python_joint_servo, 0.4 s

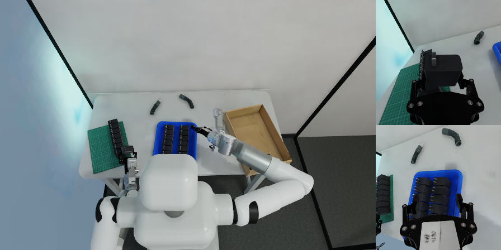R joints 57 63 -66 -128 123 9 -48, 455 -98 203, 70 42 -57, 14 -87 -47, 70. L joints 43 16 7 -123 10 -4 29, 358 285 111, 97 24 -1, 22 -92 -31, 56. Camera -164 -40 1218, 53 0 -85, 0 -100 0
right.servo_j([0.999, 1.098, -1.148, -2.242, 2.140, 0.150, -0.833])
right.gripper.move(0.070)
left.servo_j([0.750, 0.282, 0.121, -2.145, 0.170, -0.065, 0.501])
left.gripper.move(0.056)

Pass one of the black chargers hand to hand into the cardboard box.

right.servo_j([0.962, 1.081, -1.148, -2.232, 2.116, 0.088, -0.754])
left.servo_j([0.595, 0.277, 0.244, -2.064, 0.396, -0.039, 0.541])
left.gripper.move(0.042)
